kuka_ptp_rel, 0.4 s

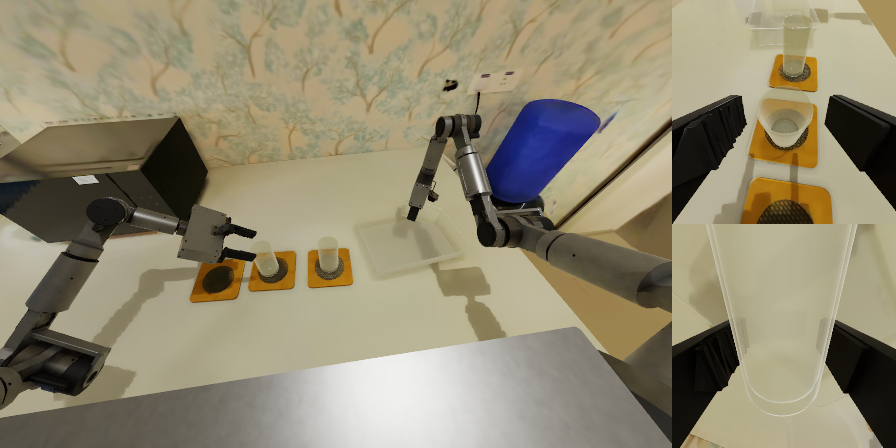R joints 148 -82 -64 -57 -1 114 122, 603 -346 113, 0 0 -100, -83 56 0, 62. L joints 58 82 -86 -92 -65 82 46, 502 190 152, 6 -76 -65, -100 -8 0, 72. Base. Head -8 49. Camera 86 -9 682, 65 -8 -75, -13 -99 -1

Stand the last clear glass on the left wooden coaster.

R: PTP_REL {A1 -0.50, A2 -0.97, A3 -6.29, A4 -2.94, A5 -2.46, A6 -4.11, A7 -6.57}
R: GRIP(49.1)
L: PTP_REL {A1 0.00, A2 0.00, A3 0.00, A4 0.00, A5 0.00, A6 0.01, A7 -0.05}
L: GRIP(72.0)
